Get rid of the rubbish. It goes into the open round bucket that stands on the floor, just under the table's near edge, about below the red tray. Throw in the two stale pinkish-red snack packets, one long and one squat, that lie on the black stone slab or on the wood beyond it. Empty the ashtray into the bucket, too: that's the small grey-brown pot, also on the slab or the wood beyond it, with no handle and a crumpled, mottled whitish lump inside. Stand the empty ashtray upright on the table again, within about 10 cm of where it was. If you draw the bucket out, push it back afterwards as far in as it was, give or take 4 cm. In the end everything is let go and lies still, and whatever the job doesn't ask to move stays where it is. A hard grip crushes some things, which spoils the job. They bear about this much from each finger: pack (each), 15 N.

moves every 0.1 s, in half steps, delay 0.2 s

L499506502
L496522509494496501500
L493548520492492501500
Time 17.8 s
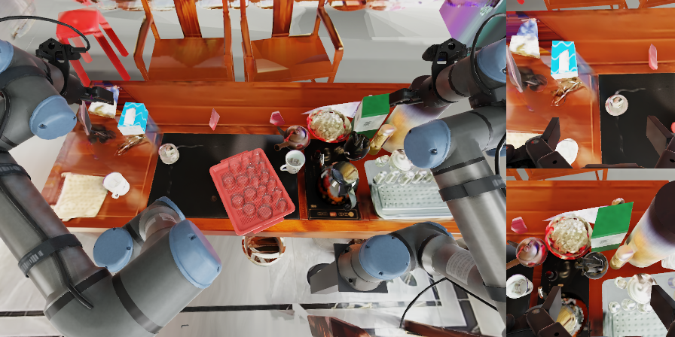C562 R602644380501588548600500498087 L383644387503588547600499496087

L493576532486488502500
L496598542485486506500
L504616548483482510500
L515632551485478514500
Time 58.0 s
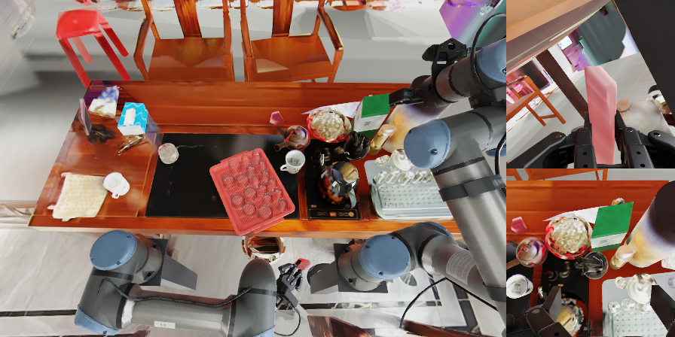C562 R602644380501588548600500498087 L544804301568509573560550438023

L393630590501496466500
L386606570504496468500
L393582550505498474500
L409558532504498481500
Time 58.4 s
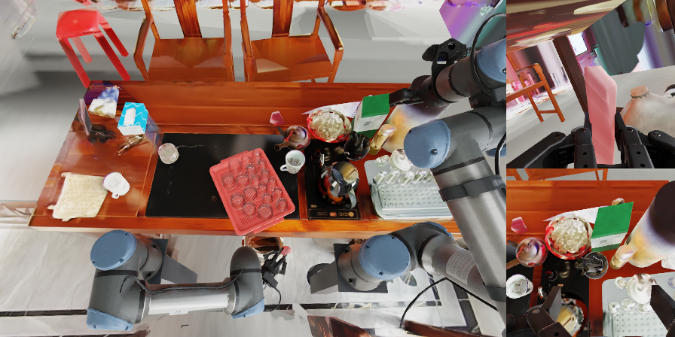C562 R602644380501588548600500498087 L528831319567495574571534439023

L442534517501498488500
L474514508
L493504502
hold
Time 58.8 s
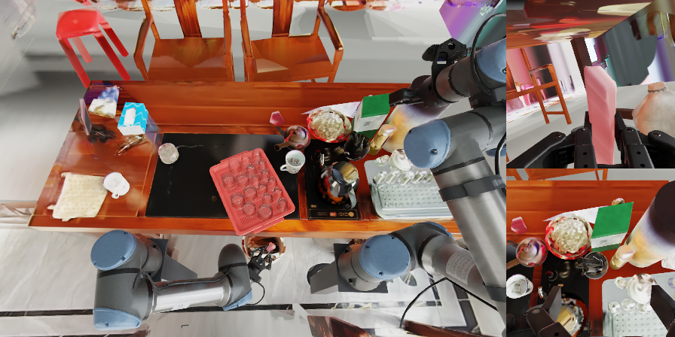C562 R602644380501588548600500498087 L514840325564486575576527440023

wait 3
L500506510498500496500
L494520535494498485500
L484534565490494473500
L472540581487492463500
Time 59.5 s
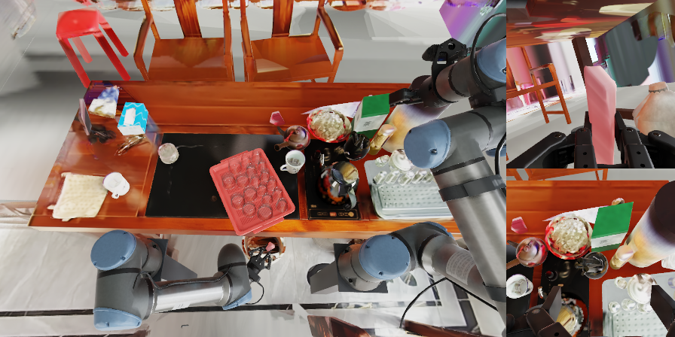C562 R602644380501588548600500498087 L513841326564485575576525440023

L468532576489494464500
L472522554492496474500
L486510525497498488500
L496504505
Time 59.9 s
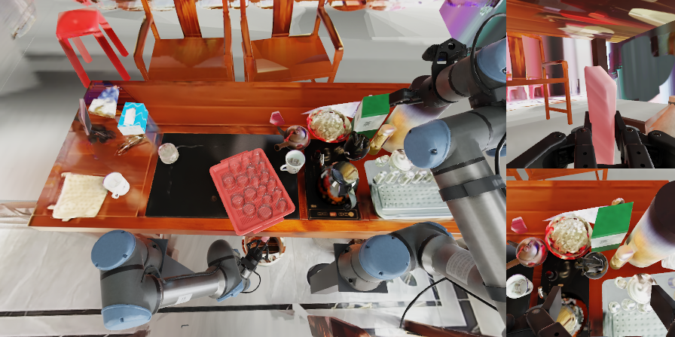C562 R602644380501588548600500498087 L509847339557478579581504442023

hold
hold
hold
L500500500499500502540
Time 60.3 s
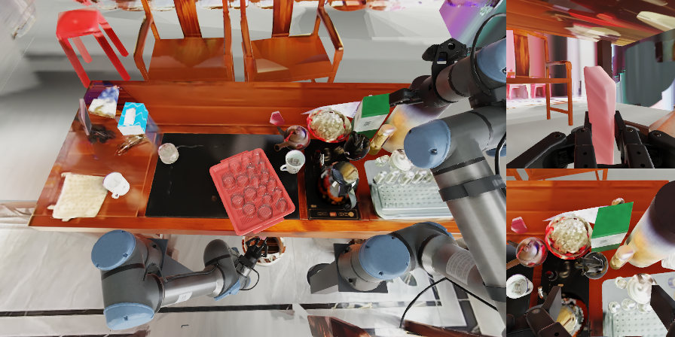C562 R602644380501588548600500498087 L508848341556477580582501443023

L500500500499500502540
L502498501500500500540
L502496501501500498540
L500500500500500500539
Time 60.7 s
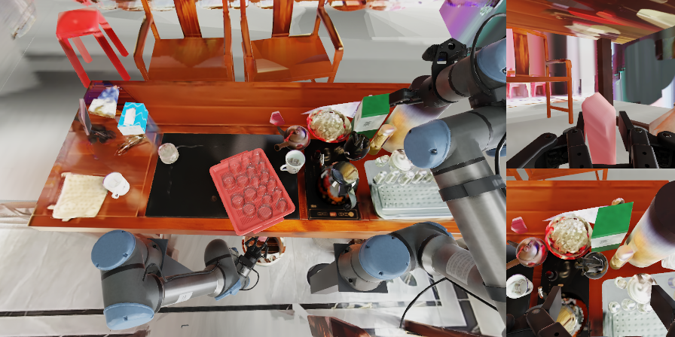C562 R602644380501588548600500498087 L508848341556477580582501443043

L498502499499500502525
L502500501500500500513
hold
hold
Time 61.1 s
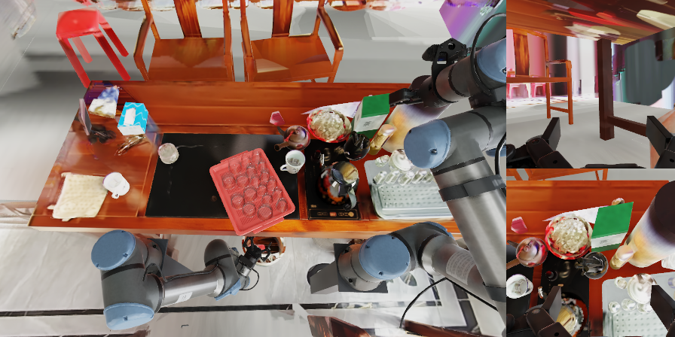C562 R602644380501588548600500498087 L508848341556477580582501443087

hold
hold
L510502480498502503500
L531504435490508513500
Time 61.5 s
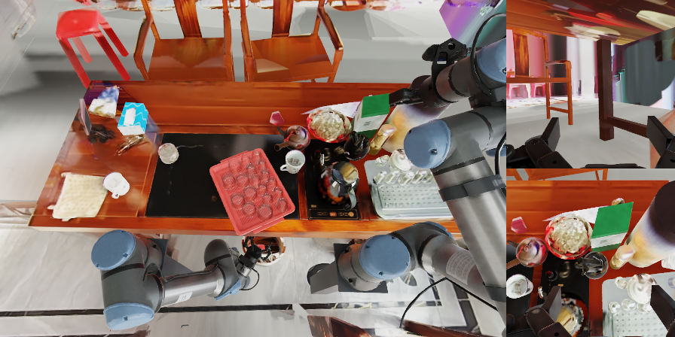C562 R602644380501588548600500498087 L508848341556477580582501443088

L546500392486514522500
L539494397489514522500
L520494443494508511500
L506498485
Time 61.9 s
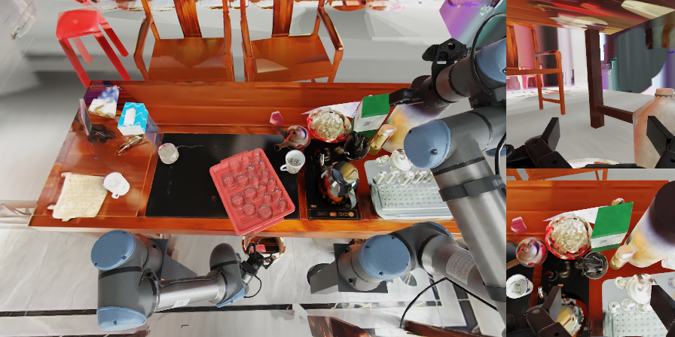C562 R602644380501588548600500498087 L513848329562487577578505438088

hold
hold
hold
L508494499
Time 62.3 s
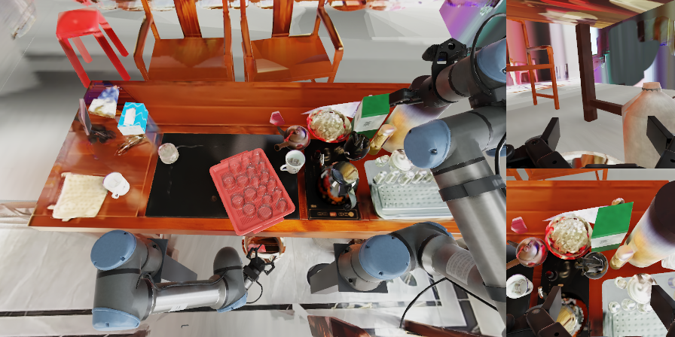C562 R602644380501588548600500498087 L514848324564490576577507436088

L527482497500500503500
L556464495498498509500
L583442489499498514500
L603418482497498518500
L610394472497498520500
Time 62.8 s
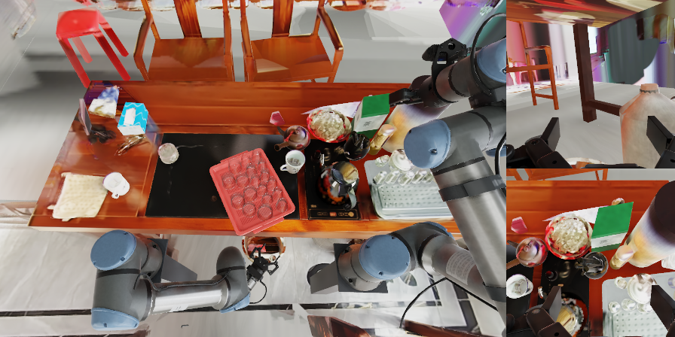C562 R602644380501588548600500498087 L518845324564491576577508437088

L611368461498498523500
L603346449501498526500
L585326439503498527500
L563312432504498528500
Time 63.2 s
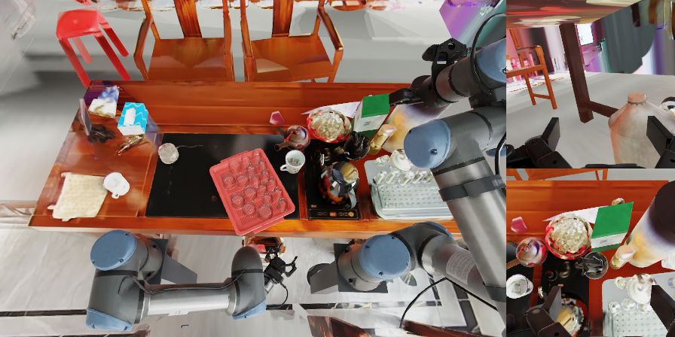C562 R602644380501588548600500498087 L540824319563502578576518438088

L537300427504498528500
L511298428507498528500
L484302431508498526500
L464314438509498524500
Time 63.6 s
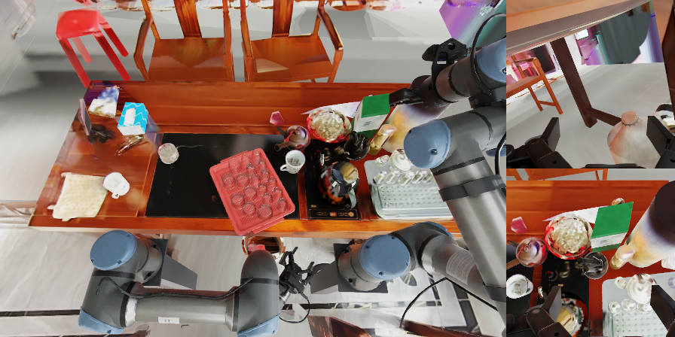C562 R602644380501588548600500498087 L550791307561511579572533439088

L448328446509498522500
L442352457508498519500
L442378467508500516500
L452410477506500512500
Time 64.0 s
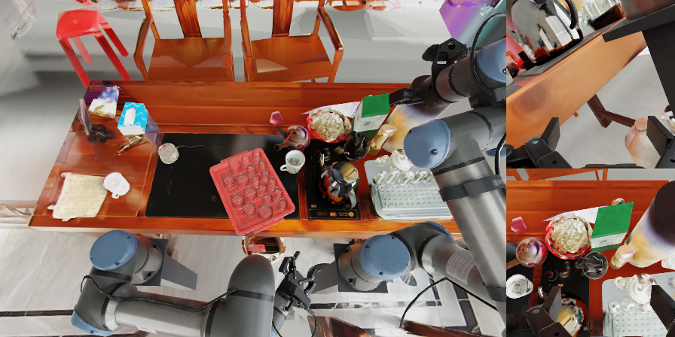C562 R602644380501588548600500498087 L544758296558516580567547443088

L468446486504500508500
L486476492
L497494498
hold
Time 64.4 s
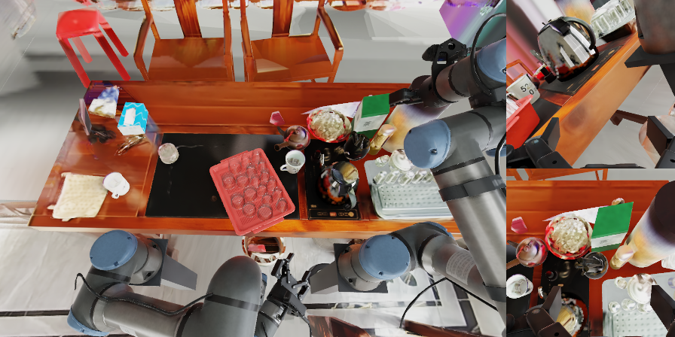C562 R602644380501588548600500498087 L536743292556517581564554444088

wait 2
L506488512498498496500
L524452545494490491500
L546400599489478482500
L556344656484468471500
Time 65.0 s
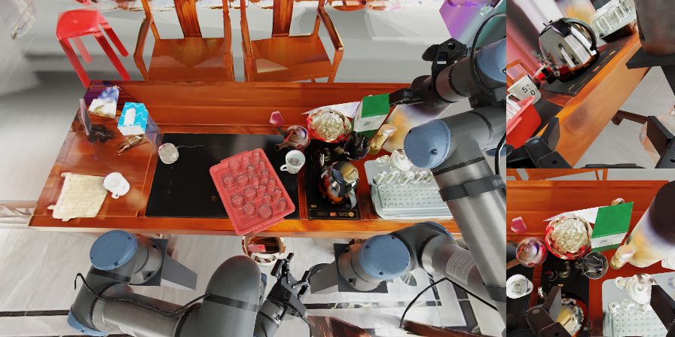C562 R602644380501588548600500498087 L536741293556517581564553445088

L547300705481460461500
L523360644489472472500
L501340663488470469500
L471312693489464464500
